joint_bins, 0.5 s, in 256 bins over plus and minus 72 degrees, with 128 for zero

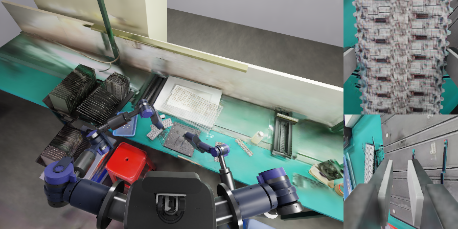R joints 97 -94 -91 -107 19 66 52, 458 -97 85, 60 51 -62, -32 -57 -76, 12. L joints 33 78 -37 -78 -56 86 3, 543 73 109, 8 -34 -94, -93 -36 5, 76. Camera -119 6 1272, 54 0 -84, 3 -100 2

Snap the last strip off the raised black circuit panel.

124 145 107 152 188 53 107 34 121 130 130 150 103 127 221 176
